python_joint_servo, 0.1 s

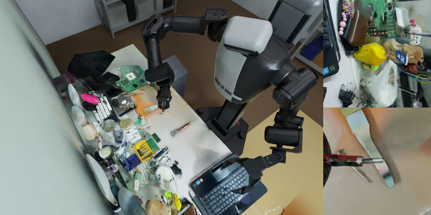R joints -87 -48 103 -109 71 -72 30, 339 -208 66, 1 -1 -100, -81 58 -1, 16. L joints 19 10 29 -153 -13 73 -55, 380 337 194, 78 -22 -58, -27 -96 0, 92. Camera 701 301 1085, -30 -43 -85, -82 57 0
right.servo_j([-1.526, -0.832, 1.795, -1.903, 1.238, -1.262, 0.532])
right.gripper.move(0.016)
left.servo_j([0.336, 0.178, 0.500, -2.672, -0.227, 1.282, -0.955])
left.gripper.move(0.092)

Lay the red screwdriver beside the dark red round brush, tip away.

right.servo_j([-1.520, -0.815, 1.776, -1.984, 1.439, -1.319, 0.356])
right.gripper.move(0.000)
